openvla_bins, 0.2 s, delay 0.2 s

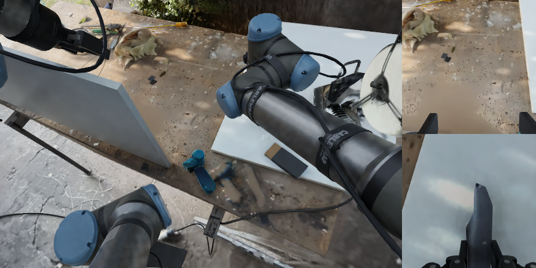R 194 -93 819, 17 48 86, 99 -6 -16, 27. L -247 -185 555, 30 2 95, 93 23 -30, 87. Camera 753, -18 -48 -86

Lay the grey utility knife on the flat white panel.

128 129 129 128 128 128 0 128 128 128 128 128 128 253
